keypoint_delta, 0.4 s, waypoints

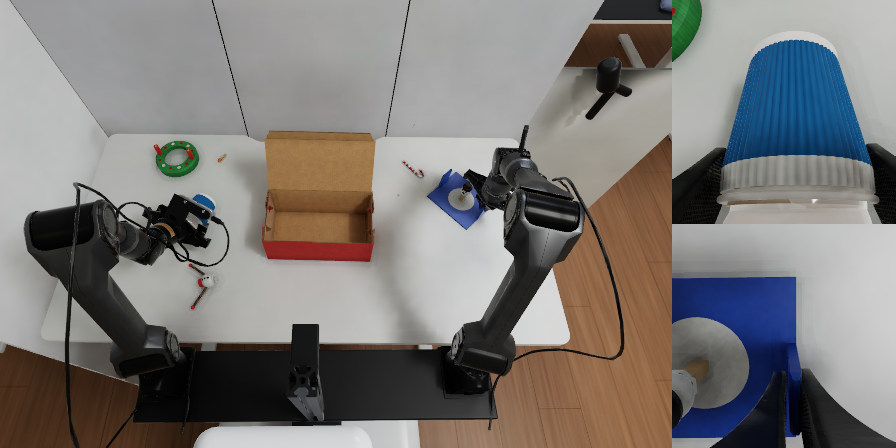R 393 881 531, 13 99 11, 67 0 -75, 6. L -352 889 491, 11 72 68, 88 24 -40, 73. Camera 933, 1 88 48, 100 -1 0

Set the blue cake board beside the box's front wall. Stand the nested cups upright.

R448463463481503479486501510 L516445524438537466511491507
